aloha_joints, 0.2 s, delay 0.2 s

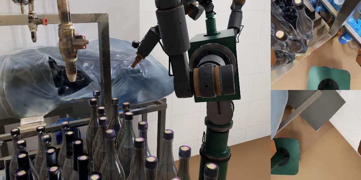R joints 107 43 100 99 -48 75 13, 327 -492 448, 37 3 -93, 2 -100 -2, 72. L joints -90 75 11 -129 -128 70 -108, 329 210 395, 56 6 -82, 13 -99 2, 72. Base. Head 0 34. Camera 11 1137 606, 31 -90 -31, -94 -33 0
[-1.577, 1.311, 0.196, -2.245, -2.229, 1.224, -1.884, 1.00, 1.867, 0.759, 1.748, 1.731, -0.838, 1.305, 0.228, 1.00, 0.000, 0.000, 0.000, 0.000, 0.596]

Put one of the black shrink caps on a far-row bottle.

[-1.577, 1.311, 0.196, -2.245, -2.229, 1.223, -1.884, 1.00, 1.867, 0.759, 1.748, 1.731, -0.838, 1.305, 0.228, 1.00, 0.002, 0.002, -0.007, 0.000, 0.595]
